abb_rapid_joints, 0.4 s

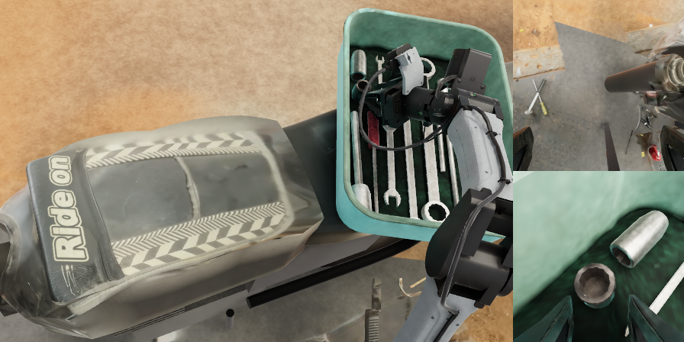R joints -29 122 105 -36 -42 -36, 518 -467 38, 71 37 -59, 41 -91 -8, 45. L joints 13 78 98 -83 5 13, 280 358 168, 46 1 -89, -1 -100 -2, 98. Camera 60 -7 752, 42 -24 -88, -26 -96 13
T_ROB_R: MoveAbsJ [-29.2,121.9,104.7,-36.0,-42.2,-36.1], vmax, fine, tool0;
T_ROB_R: g_MoveTo 44.9;
T_ROB_L: MoveAbsJ [12.8,77.9,98.2,-83.2,5.3,12.6], vmax, fine, tool0;
T_ROB_L: g_MoveTo 98.2;

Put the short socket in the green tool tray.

T_ROB_R: MoveAbsJ [-30.7,111.9,113.2,-50.0,-35.9,-32.6], vmax, fine, tool0;
T_ROB_R: g_MoveTo 50.7;
